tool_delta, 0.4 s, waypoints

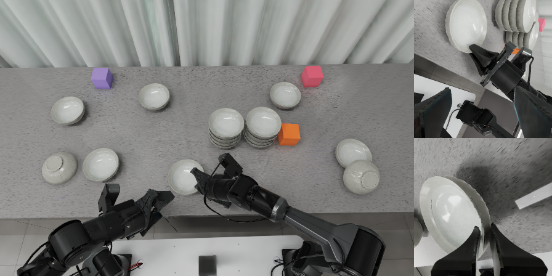R -16 784 216, -45 85 28, 68 53 -51, 10. L -107 646 131, 60 65 46, 47 -76 46, 68. Camera 850, 0 90 44, 100 0 0

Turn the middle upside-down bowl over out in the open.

R508483497510505492490 L511516504492505503501
